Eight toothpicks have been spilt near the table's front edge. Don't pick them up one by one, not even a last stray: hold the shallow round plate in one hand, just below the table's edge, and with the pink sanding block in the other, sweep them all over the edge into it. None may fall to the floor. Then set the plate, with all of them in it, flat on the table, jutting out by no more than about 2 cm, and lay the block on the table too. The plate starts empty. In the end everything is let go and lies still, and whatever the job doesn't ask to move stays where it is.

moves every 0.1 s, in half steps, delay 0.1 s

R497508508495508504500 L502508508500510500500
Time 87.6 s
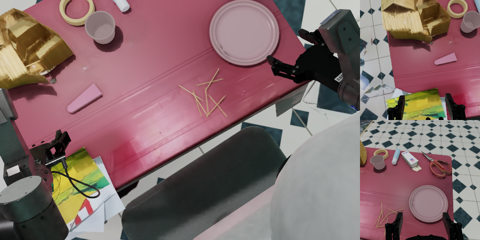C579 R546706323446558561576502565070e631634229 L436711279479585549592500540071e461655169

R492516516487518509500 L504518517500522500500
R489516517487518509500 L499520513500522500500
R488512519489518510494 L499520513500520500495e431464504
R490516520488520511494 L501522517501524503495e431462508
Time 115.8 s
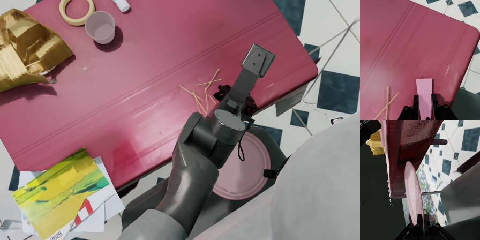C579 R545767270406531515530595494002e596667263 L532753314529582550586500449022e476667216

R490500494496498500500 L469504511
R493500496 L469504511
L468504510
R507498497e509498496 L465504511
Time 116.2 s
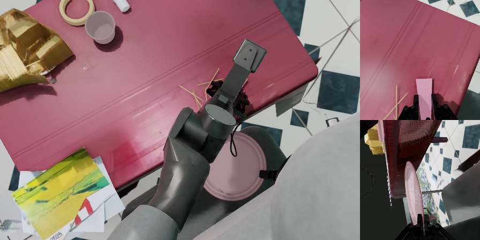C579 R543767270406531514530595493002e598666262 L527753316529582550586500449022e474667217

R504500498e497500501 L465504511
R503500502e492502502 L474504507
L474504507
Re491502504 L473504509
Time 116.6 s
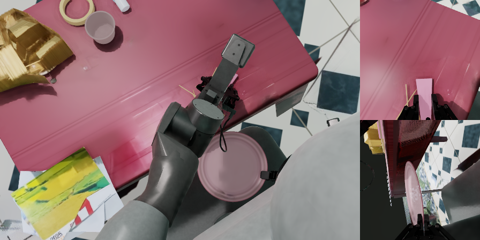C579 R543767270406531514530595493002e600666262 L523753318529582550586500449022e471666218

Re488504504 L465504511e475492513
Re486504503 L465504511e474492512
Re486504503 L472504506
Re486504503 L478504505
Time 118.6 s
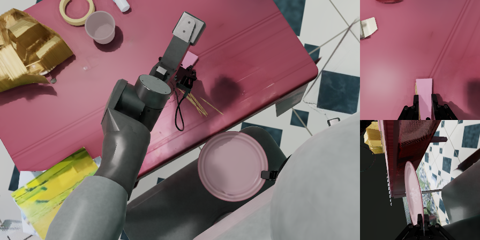C579 R544767270406531514531595492002e600666262 L501753329529582550586500450022e461661225

Re486504503 L505482492
Re485504502 L513474494
Re485504502 L514478500e488496497
Re485504502 L503486514502508497490e483488515
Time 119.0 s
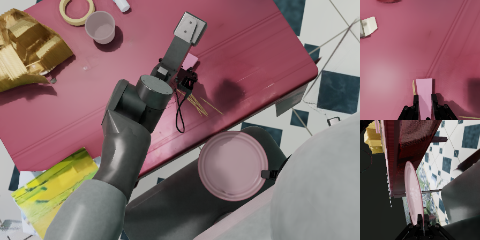C579 R544767270406531514531595493002e600666262 L502750327528583549587500450022e460661225

R499500494e486504503 L492490524503516499490
Re485504505 L486490529502516501490
Re485504505 L492490528502514501490
Re485504505 L499492521502510501490
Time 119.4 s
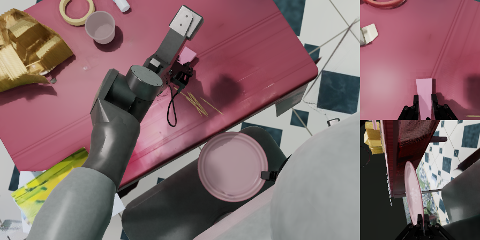C579 R544767269406531514531595492002e600666262 L499749331533582546581501441022e457658230

Re485504505 L498494518501508498490
Re486504503 L501496517501510498490
Re486504503 L494496520500510500490
Re486504503 L500496519500510500490
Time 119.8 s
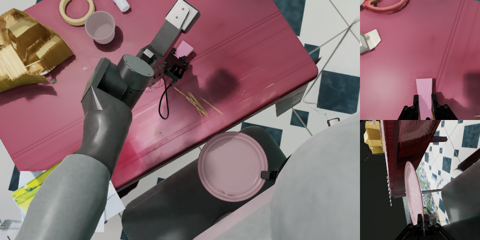C579 R544767270406531514531595493002e600666262 L498749334536582544577500437022e457656234

Re488504504 L498494518503508499490
Re488504504 L500496514501508498490
Re488504504 L500498512500508500490
Re488504504 L501494513500508500490
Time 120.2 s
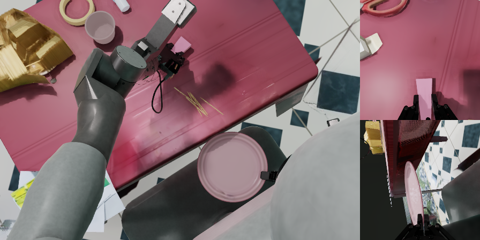C579 R543767269406531514531595492002e600666262 L496749336538582542575500433022e457654237

Re488504504 L504494512501506498490
Re488504504 L503496511
Re488504504 L505500508500506500490
Re486504503 L505500508500506500490
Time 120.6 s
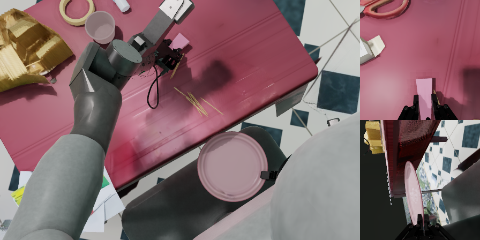C579 R544767269406531514531595492002e600666262 L496749338539582541572500431022e458653241

Re486504503 L504498512501506498490
Re486504503 L504500509501506498490
Re486504503 L504502509
Re486504503 L504502509500506500490
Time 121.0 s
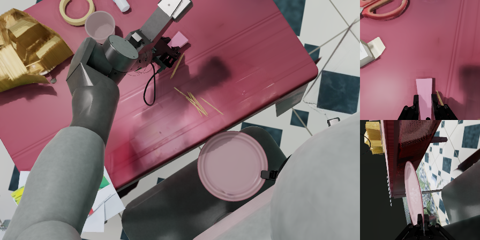C579 R544767270406531514531595493002e600666262 L495750339540582540571500429022e460652243

Re486504503 L505500510500508500490
Re486504503 L503500511501506498490
Re486504503 L506498506
Re486504503 L506498502
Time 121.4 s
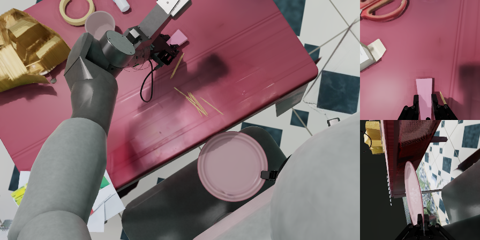C579 R544767270406531514531595493002e600666262 L494751341542582539569500427022e461651246

Re486504503 L508496503
Re486504503 L508496503
Re486504503 L509496501
Re486504503 L507496500
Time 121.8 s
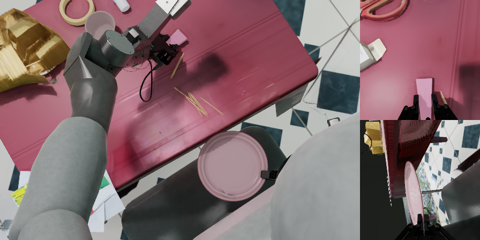C579 R544767270406531514531595493002e600666262 L495750341542582539568500427022e462650246

Re486504503 L504498500
Re486504503
Re486504503
Re486504503
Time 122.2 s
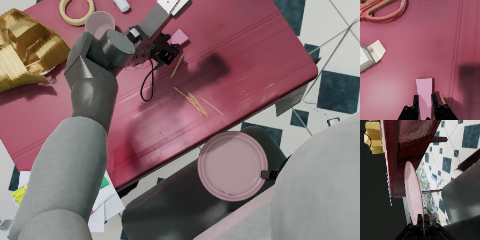C579 R544767270406531514531595493002e600666262 L495750341542582539568500427022e461651245

Re486504503
R507500504e487504506 L497500489500492500490
R516500508e485504509 L492500479500486500490
R518500513e481504512 L489500469500482500490
R511500512 L492498479500486500490
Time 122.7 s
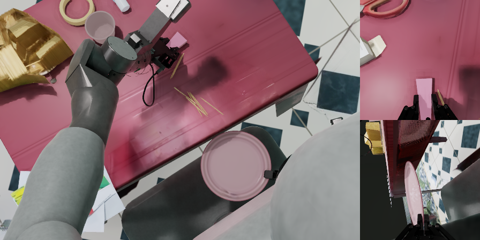C579 R546767270406532513531595492002e599666263 L493750337538582542574500433022e458653240

R511500512e482504510 L496498481501488498490
R512500510e482504510 L492498479500484500490
R511502512e490502508 L488500471500480500490
R511500512 L490498470501482498490
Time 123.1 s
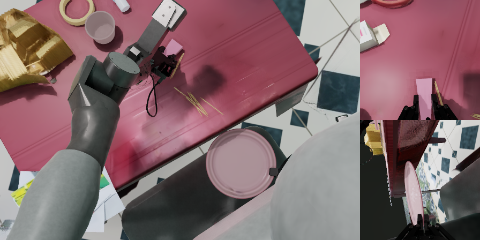C579 R549767272406532514531595492002e598666264 L492750333533582546581501441022e455656232

R508500510 L494500480500488500490
R505500508 L493500481500488500490
L489498479501484498490
L486502470500482500490
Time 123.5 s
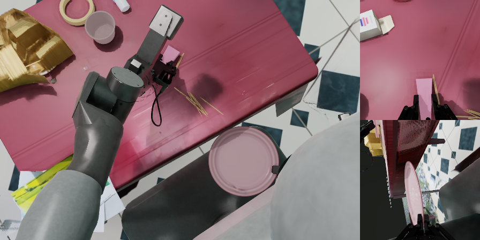C579 R550767272406532514531595492002e598666265 L490750329529582550586500449022e454658225

L489500469500480500490
L496498481498488499490
L493500481498488499490
L487498480500484500490
